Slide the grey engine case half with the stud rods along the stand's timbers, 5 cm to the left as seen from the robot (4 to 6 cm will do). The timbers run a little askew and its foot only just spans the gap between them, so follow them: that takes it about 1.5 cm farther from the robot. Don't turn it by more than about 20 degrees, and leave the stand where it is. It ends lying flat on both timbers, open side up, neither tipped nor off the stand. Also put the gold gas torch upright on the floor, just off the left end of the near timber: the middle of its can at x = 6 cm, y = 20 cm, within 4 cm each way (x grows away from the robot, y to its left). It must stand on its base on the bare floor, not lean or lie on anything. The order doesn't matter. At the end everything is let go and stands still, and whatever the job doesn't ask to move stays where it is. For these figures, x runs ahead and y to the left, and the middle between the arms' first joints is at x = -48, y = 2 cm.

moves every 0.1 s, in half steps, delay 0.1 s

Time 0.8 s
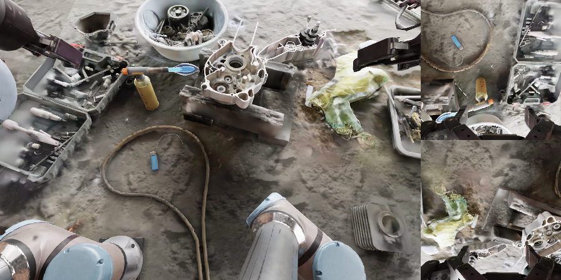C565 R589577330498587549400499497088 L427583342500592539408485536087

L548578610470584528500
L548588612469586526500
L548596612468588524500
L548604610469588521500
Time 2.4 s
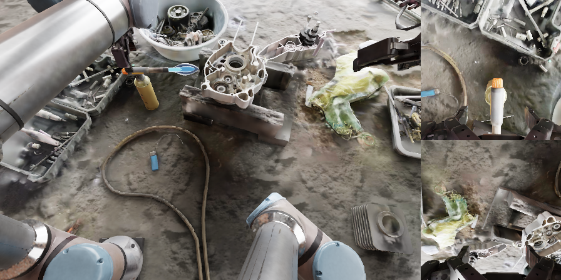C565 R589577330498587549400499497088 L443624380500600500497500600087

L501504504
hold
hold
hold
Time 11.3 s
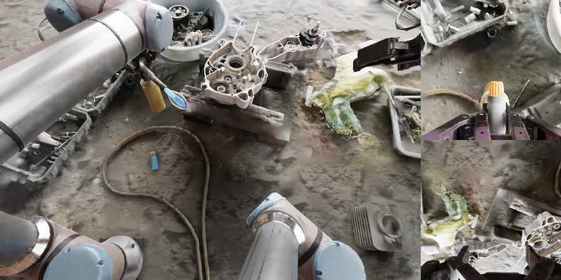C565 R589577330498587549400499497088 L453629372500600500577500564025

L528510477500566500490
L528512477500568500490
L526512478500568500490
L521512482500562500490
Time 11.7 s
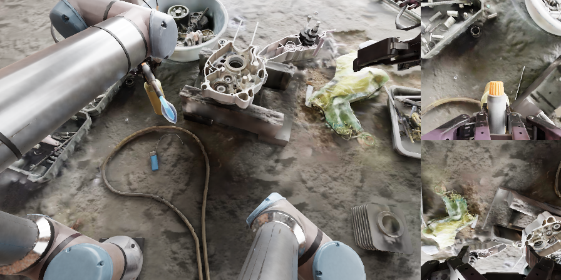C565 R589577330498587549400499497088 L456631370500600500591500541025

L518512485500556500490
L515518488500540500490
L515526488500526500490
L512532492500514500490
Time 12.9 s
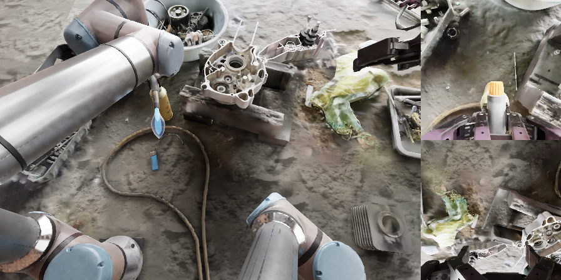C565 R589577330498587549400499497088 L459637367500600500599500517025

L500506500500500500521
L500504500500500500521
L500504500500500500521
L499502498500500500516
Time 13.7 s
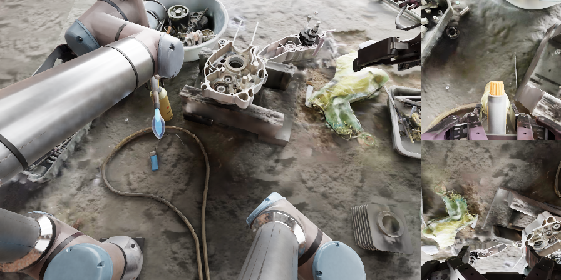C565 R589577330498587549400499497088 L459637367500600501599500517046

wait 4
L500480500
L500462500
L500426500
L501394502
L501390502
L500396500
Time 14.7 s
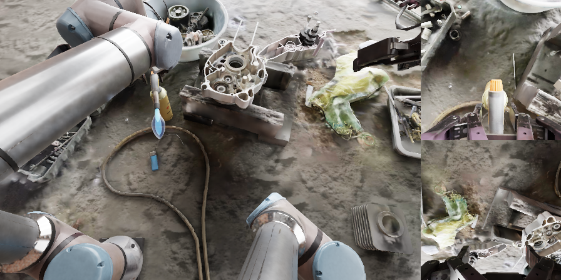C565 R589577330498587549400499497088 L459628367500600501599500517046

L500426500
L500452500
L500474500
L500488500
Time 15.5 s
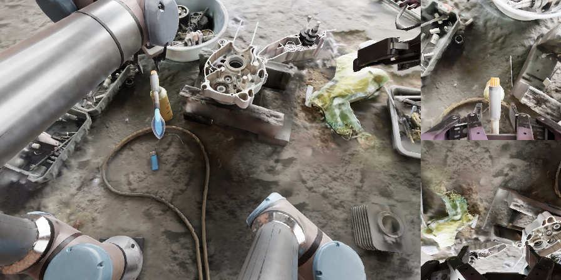C565 R589577330498587549400499497088 L459619367500600501599500517046

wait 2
L501500502498498501500
L503500501497496499500
L506500504497492499500
L508502506497486499500
L512502509500480500500
L515500512500472500500
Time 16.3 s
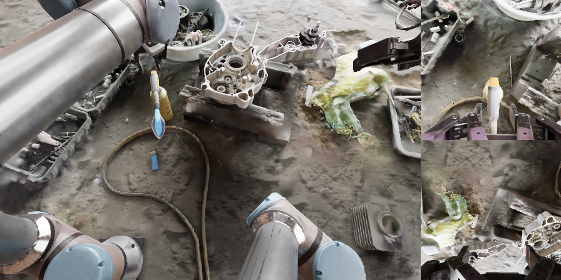C565 R589577330498587549400499497088 L460619367501600500598499521046

L520500514500466500500
L523500517500460500500
L528498520500454500500
L531498521500450500500
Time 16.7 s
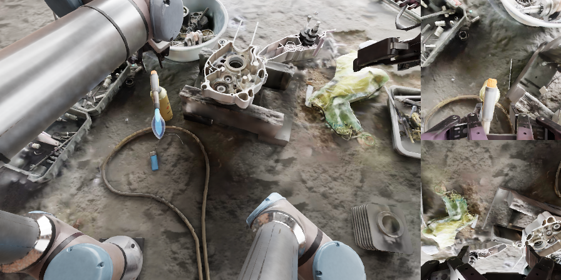C565 R589577330498587549400499497088 L463619369501600500594499535046

L533498522500444500500
L538498525498440501500
L541498526498436501500
L544498527498432501500
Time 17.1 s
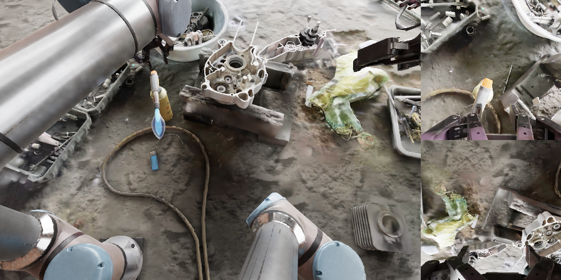C565 R589577330498587549400499497088 L467618372501600500583499556046

L546500528498430501500
L548500528500426500500
L549500529500424500500
L551500529500420500500
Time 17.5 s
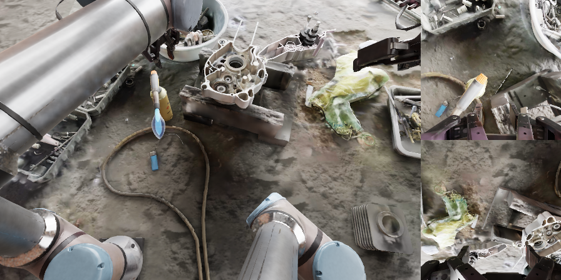C565 R589577330498587549400499497088 L472618375501600499563500578046

L553500530500420500500
L555502529498418501500
L555502529498416501500
L557502529498416501500
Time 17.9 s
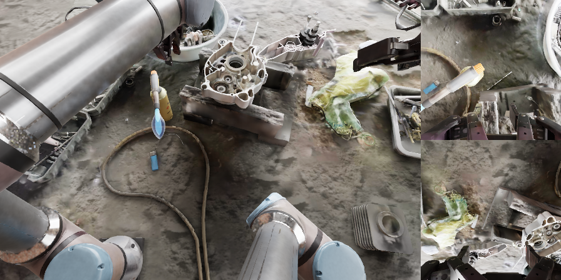C565 R589577330498587549400499497088 L479618379501600499533500594046

L557504529498416501500
L559504528500416500500
L558504526501416502500
L557504524501416502500
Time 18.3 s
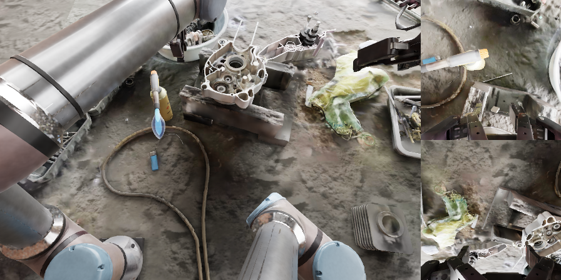C565 R589577330498587549400499497088 L486618382501600499498501600046

L555506525499418503500
L555506523498420501500
L553506524498422501500
L552506522500424500500
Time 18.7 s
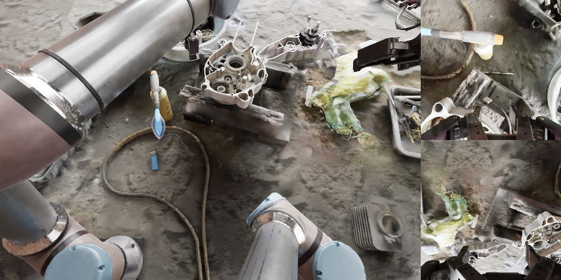C565 R589577330498587549400499497088 L492618385501600499465501594046

L552506520500426500500
L549508519501430502500
L546508516501432502500
L543508514501436502500
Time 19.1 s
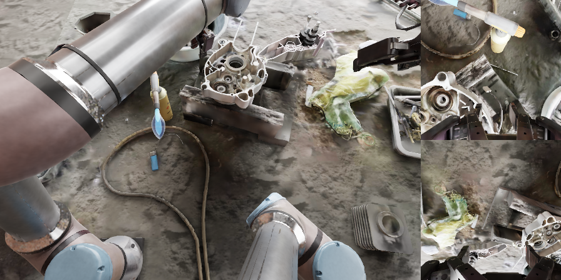C565 R589577330498587549400499497088 L498619387501600500438501579046

L541508513501442502500
L538506512500446500500
L534506511500452500500
L531506510500458500500
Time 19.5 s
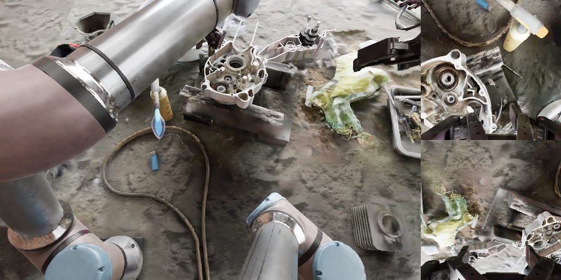C565 R589577330498587549400499497088 L503620389500600500421500561046

L526506508500464500500
L522506507500470500500
L517504505500476500500
L512504504500482500500
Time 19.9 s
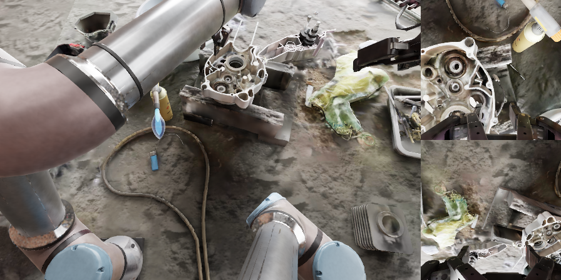C565 R589577330498587549400499497088 L506620390500600500413500549046

L509502501500488500500
L504502501498494501500
hold
hold
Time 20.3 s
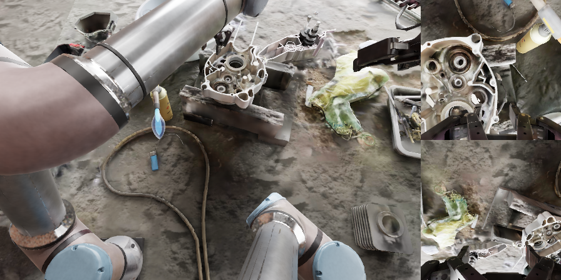C565 R589577330498587549400499497088 L507620390500600500411500545046

hold
hold
hold
hold
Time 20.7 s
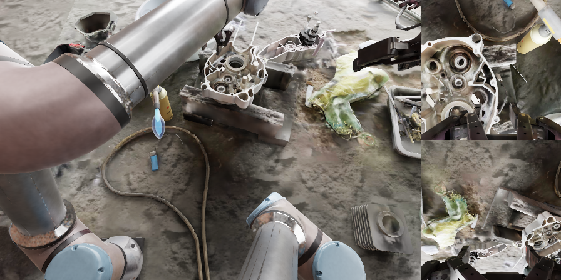C565 R589577330498587549400499497088 L507620390500600499411500545046

L500510500502500499486
L500516500503500501486
L500524500503500501486
L500524500
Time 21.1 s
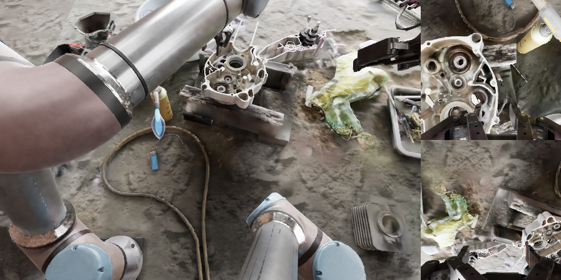C565 R589577330498587549400499497088 L507622390500600499411500545036

L500524500
L500522500
L500520500
L500516500
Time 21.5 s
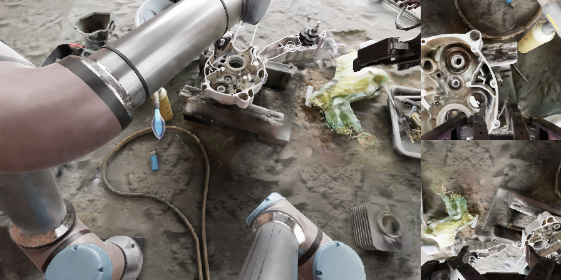C565 R589577330498587549400499497088 L507625390499600500411500545032

L500516500
L500514500
L500516500
L500514500
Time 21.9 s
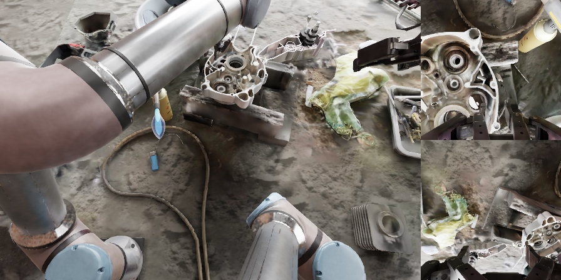C565 R589577330498587549400499497088 L507626390499600500411500545032

L500514500
L500514500
L500512500
L500512500
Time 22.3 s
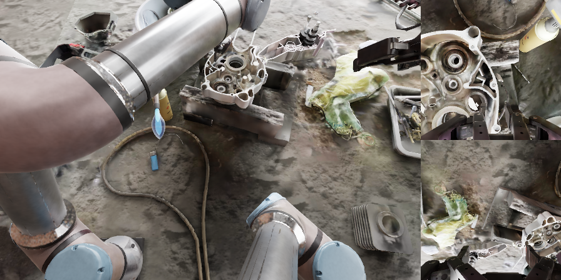C565 R589577330498587549400499497088 L507628390499600500411500545032

L500510500
L500510500500502500500
L500510500
L500510500
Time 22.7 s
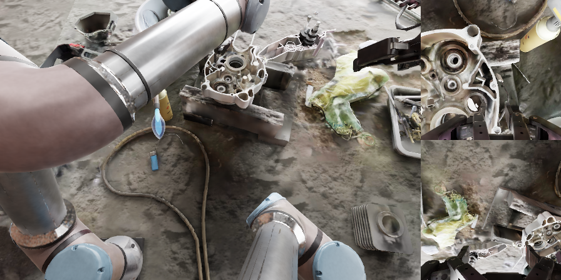C565 R589577330498587549400499497088 L507629390499600500411500545032

L500510500
L500510500
L500508500
L500508500
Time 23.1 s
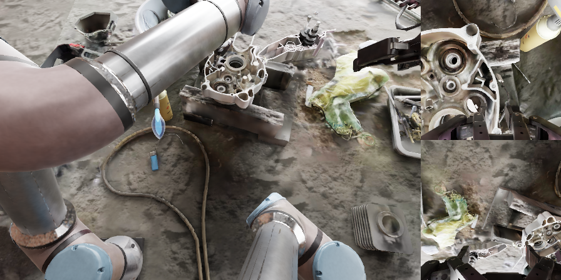C565 R589577330498587549400499497088 L507630390499600500411500546032

L500508500
L500506500
L500506500
hold
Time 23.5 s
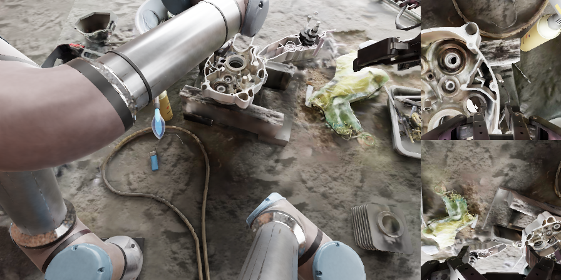C565 R589577330498587549400499497088 L507631390499600500411500546032

hold
hold
hold
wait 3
L500498500500500500468
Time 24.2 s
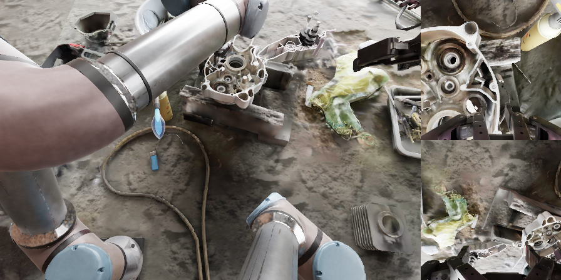C565 R589577330498587549400499497088 L507631390499600500411500546032

L500498500500500500468
L500498500500500500468
hold
L500498500500500500480
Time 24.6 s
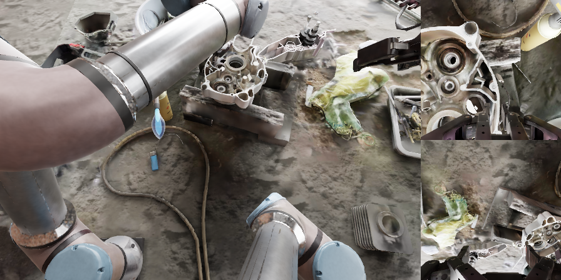C565 R589577330498587549400499497088 L507631390499600500411499546011

L500498500500500500489
L500498500500500500489
L500498500500500500489
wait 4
L498496501
L496494501
L487494505
L479494507
L479496507
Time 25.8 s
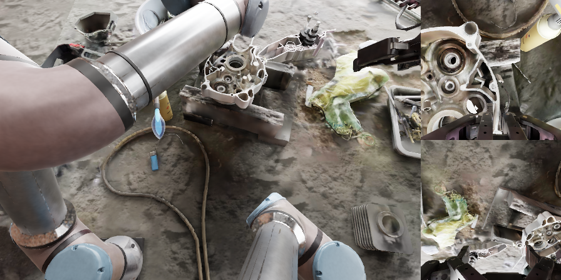C565 R589577330498587549400499497088 L507631390499600500411500546011

L473496507
L473496507500498500490
L471496508
L471496508
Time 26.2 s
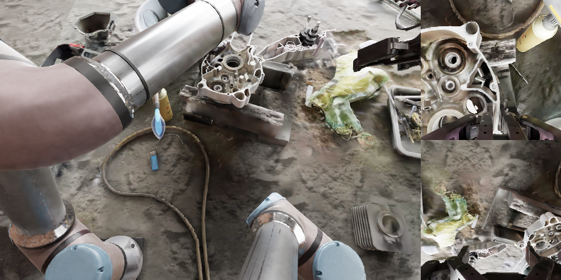C565 R589577330498587549400499497088 L504631391499600500411500546011

L473498507
L472498506500498500490
L474498505
L476498504
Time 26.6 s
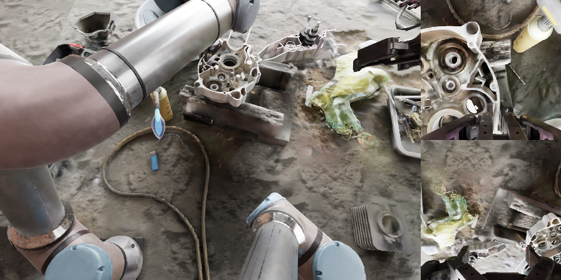C565 R589577330498587549400499497088 L501631392499600500411500545011

L479498505
L480498505
L482498504500498500490
L484498503
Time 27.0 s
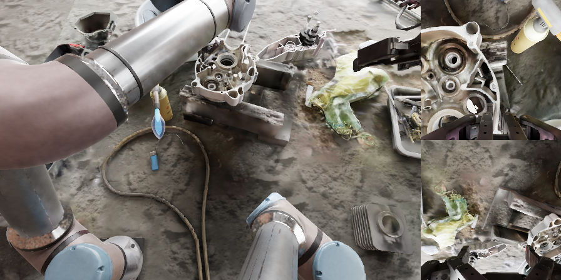C565 R589577330498587549400499497088 L499631393499600499411500545011

L484498503
L486498503
L486498503
L488498502
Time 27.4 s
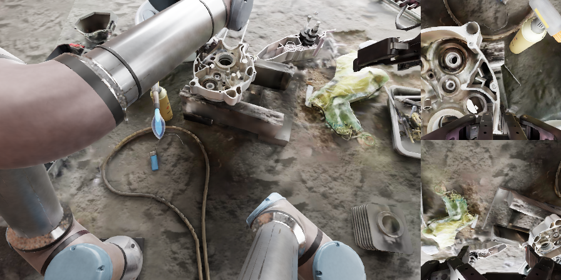C565 R589577330498587549400499497088 L498631393499600499410500544011

L488498502
L488498502
L488498502502498499490
L488498502
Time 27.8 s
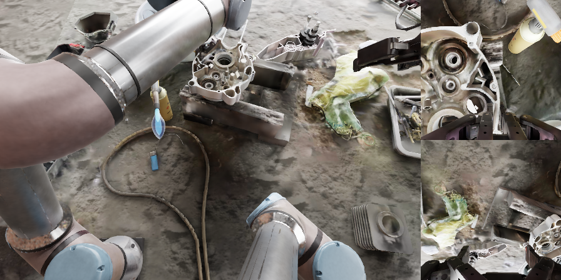C565 R589577330498587549400499497088 L497631393499600499410500544011

L488498502
L489498504
L489498504
L489498504
